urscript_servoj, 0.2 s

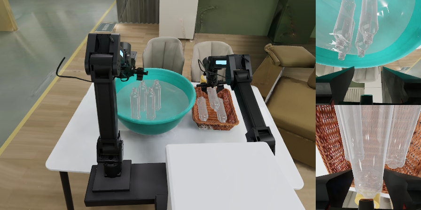R joints 4 157 130 -48 15 8, 569 -248 110, 26 -22 -94, 13 97 -20, 50. L joints -4 103 68 -11 8 7, 475 196 282, 66 -19 -73, 26 97 -1, 55. Camera -466 128 847, 78 -5 -62, -5 -100 1
servoj([0.0757, 2.7371, 2.2756, -0.8391, 0.2535, 0.1399]) # right
rq_move(108) # right
servoj([-0.0653, 1.7985, 1.1848, -0.1978, 0.1361, 0.1293]) # left
rq_move(91) # left

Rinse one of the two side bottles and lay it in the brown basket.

servoj([0.0778, 2.7722, 2.2567, -0.7922, 0.2668, 0.1501]) # right
rq_move(229) # right
servoj([-0.0688, 1.8121, 1.1819, -0.1869, 0.1300, 0.1325]) # left
rq_move(88) # left
